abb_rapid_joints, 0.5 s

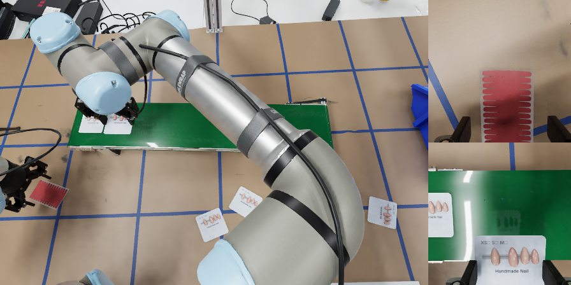R joints 131 -40 42 -92 -91 45, 535 262 165, 0 0 -100, -7 -100 0, 72. L joints -50 -95 -134 -42 90 -29, 384 524 42, 0 0 -100, 93 -36 0, 79. Camera 173 -22 811, 41 4 -91, -2 -100 -5
T_ROB_R: MoveAbsJ [131.2,-39.7,42.0,-92.4,-90.5,44.9], vmax, fine, tool0;
T_ROB_R: g_MoveTo 71.5;
T_ROB_L: MoveAbsJ [-49.6,-94.5,-134.0,-42.4,89.6,-28.8], vmax, fine, tool0;
T_ROB_L: g_MoveTo 79.3;

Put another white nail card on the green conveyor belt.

T_ROB_R: MoveAbsJ [130.6,-26.9,29.9,-93.1,-90.5,44.2], vmax, fine, tool0;
T_ROB_R: g_MoveTo 61.7;
T_ROB_L: g_MoveTo 79.0;
